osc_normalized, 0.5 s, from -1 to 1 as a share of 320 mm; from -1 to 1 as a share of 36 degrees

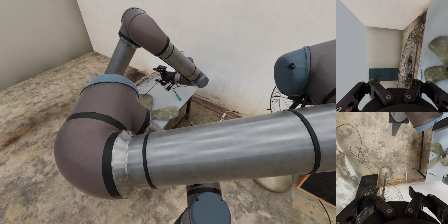R 368 -360 1234, 45 1 -89, 0 100 1, 88. L 469 490 929, -35 93 -13, 7 -11 -99, 87. Camera -160 -294 1580, 48 50 -72, 72 -70 0

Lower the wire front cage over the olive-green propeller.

[0.000, 0.000, 0.000, 0.000, 0.000, 0.000, -1.00, 0.031, -0.055, -0.050, -0.043, 0.000, -0.050, -0.99]
